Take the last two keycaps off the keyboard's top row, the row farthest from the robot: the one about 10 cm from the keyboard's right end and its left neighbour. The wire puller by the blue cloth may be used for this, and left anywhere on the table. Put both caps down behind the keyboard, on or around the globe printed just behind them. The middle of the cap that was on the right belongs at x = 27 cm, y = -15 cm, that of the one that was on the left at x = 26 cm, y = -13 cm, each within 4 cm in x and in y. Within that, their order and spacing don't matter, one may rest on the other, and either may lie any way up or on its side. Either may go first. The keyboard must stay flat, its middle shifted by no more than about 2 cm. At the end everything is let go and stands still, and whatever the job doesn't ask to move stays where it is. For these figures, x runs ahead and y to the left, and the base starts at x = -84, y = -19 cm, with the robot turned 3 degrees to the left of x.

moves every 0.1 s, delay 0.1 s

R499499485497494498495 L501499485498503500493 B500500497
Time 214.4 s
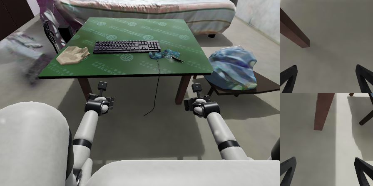C546 R582656387511566575598479505089e576602269 L447655386490566575598519497089e455602268

R497499471493488496494 L503502467494506500493
R500502473493490496500 L502505469494505500500
R500502471493490496494 L504509465492505500493
R494495468492487496494 L509502462492507500493
R495495475494490496500 L508498472495506500500
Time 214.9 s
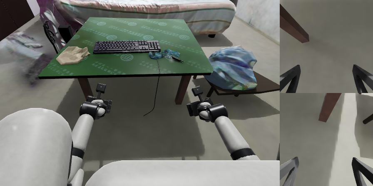C546 R581653376503571570594474522080e585601261 L448651376494569572597520489077e450603259

R496493475493490495494 L511498470493506499492
R489487470491486495494 L515494464491507499492
R486478470490484494491 L519484465492509500488
R488476474490485494494 L519482467492509500493
R484474478490484494491 L520480471491508500488
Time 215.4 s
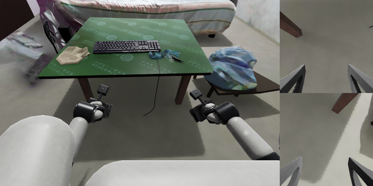C546 R576646362496581559584471546068e599593256 L455642363502575566595519476062e443601251

R484467485492483494494 L522478474491508500492
R485464489492484493490 L522475479492509500488
R485465490491484493494 L524472482492509500493
R484463494492484494491 L523470486492509500489
R486461497493485494494 L524469487493509500493
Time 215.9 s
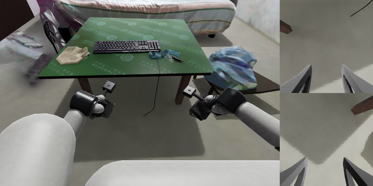C546 R566632353489590541564474573053e611576264 L464629352509583554591515462043e437597253

R485460499492485493491e510443533 L523468489493509500488
R484460500492484493494e504439533 L524468489492509500492e477467534
R488456505494485493491 L519466491492509502488e479457531
R487456507494485493494 L519463492492512501493e484450527
R490471505497491496500 L510473495495505503500
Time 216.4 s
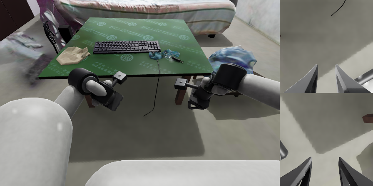C546 R558618349491597522538483591039e614552278 L477615348519588543584508446024e431587266

R486466508497490497494 L509475496495503503493
R484464504494487496494e487446519 L517473491492508500492
R486470502495490497500 L513476494494504502495
R485461511498490497494 L510470499496505502494
R491477504497494498494 L506484495495501503494
